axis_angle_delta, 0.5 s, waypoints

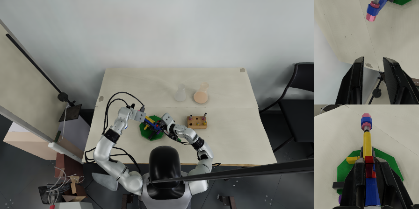R 347 22 149, 56 72 -41, 77 -64 -7, 12. L 365 171 256, 52 3 -85, -81 34 -48, 23. Camera -96 17 1053, 53 1 -85, -3 -100 -3

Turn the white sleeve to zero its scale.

right position: 0.0 -0.1 0.1; rotation: -0.59 -0.49 -0.64 0.8; gripper: 2.4
left position: 0.0 0.0 0.0; gripper: 2.4
